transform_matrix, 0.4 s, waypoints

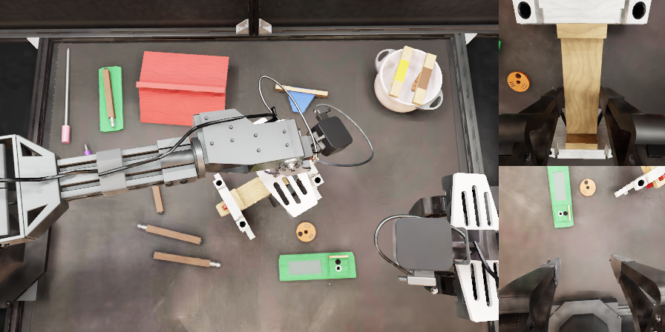R 0 -206 213, 0 30 -95, 100 0 0, 51. L 106 -28 82, -2 0 -100, 87 50 -2, 35. Camera 4 -1 705, 20 1 -98, -1 -100 -1
right matrix: -0.004 1.000 0.002 0.000 0.953 0.003 0.303 -0.206 0.303 0.003 -0.953 0.213; gripper: 0.051
left matrix: -0.497 0.868 -0.024 0.106 0.868 0.497 0.001 -0.028 0.013 -0.021 -1.000 0.082; gripper: 0.035

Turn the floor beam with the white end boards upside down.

right matrix: -0.004 1.000 -0.001 0.001 0.952 0.004 0.305 -0.203 0.305 0.001 -0.952 0.213; gripper: 0.052
left matrix: -0.498 0.867 -0.011 0.106 0.867 0.498 0.008 -0.029 0.012 -0.006 -1.000 0.076; gripper: 0.000
